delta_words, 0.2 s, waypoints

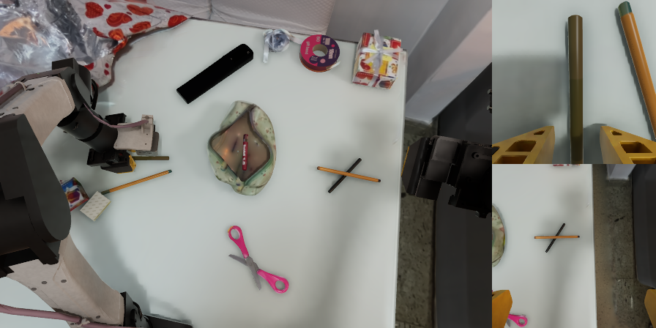R 252 378 136, 11 86 50, 98 0 -20, 94. L -241 686 279, 28 96 -3, 0 -3 -100, 30. Camera 701, 0 93 36, 100 0 0

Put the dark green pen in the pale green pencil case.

R right 0 L right 1 down 2 near 1 tipaway 0 open 1
